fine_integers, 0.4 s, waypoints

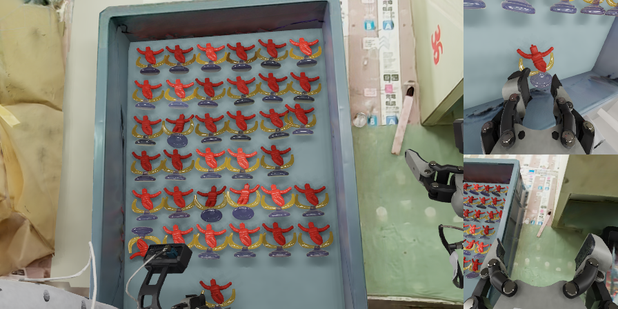R 460 -234 212, 82 14 -55, 15 -99 -4, 121. L 224 109 74, 13 -41 -90, 3 -91 41, 32. Camera 290 -6 897, 23 10 -97, 1 -99 -11
45998,-23352,21217,-26779,-1713,-14317,12060,22364,10864,7387,27113,830,1674,3159

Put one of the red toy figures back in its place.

45998,-23352,21217,-26779,-1713,-14317,12060,28404,6697,12148,27115,648,1811,2682
